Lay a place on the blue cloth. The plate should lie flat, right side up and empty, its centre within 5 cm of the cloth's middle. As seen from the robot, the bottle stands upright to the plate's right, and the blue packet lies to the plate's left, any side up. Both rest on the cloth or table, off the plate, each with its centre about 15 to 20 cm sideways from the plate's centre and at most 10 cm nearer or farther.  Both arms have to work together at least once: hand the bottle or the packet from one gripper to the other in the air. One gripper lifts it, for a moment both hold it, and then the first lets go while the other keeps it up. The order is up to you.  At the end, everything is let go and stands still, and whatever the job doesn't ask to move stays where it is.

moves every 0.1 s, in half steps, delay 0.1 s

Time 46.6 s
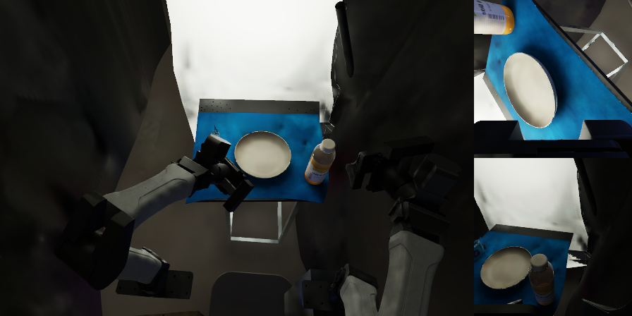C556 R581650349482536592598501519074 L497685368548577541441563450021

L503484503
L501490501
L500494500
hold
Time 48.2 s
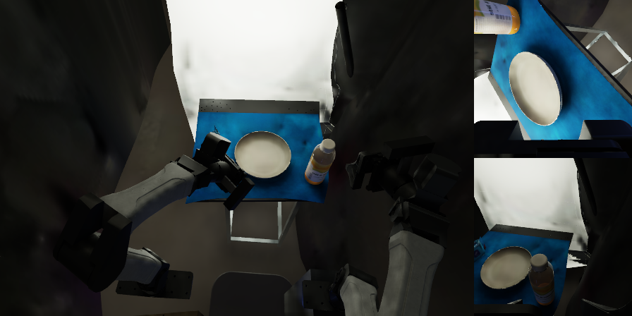C556 R581650349482536592598501519074 L497683369549576542442565451021

done
